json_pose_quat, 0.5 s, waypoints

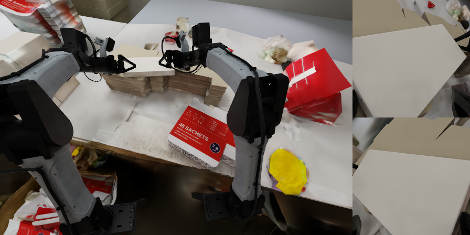R 578 -29 185, 48 71 -51, 50 -70 -51, 98. L 570 164 179, 51 -72 -47, -52 -69 50, 98. Camera 68 1 551, 50 -9 -86, -10 -99 5
{"right": {"position": [0.578, -0.029, 0.185], "rotation": [0.357, -0.856, -0.147, -0.344], "gripper": 0.098}, "left": {"position": [0.570, 0.164, 0.179], "rotation": [0.363, 0.844, -0.150, 0.365], "gripper": 0.098}}

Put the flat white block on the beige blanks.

{"right": {"position": [0.568, -0.001, 0.190], "rotation": [0.387, -0.835, -0.178, -0.349]}, "left": {"position": [0.563, 0.138, 0.188], "rotation": [0.400, 0.810, -0.199, 0.380]}}
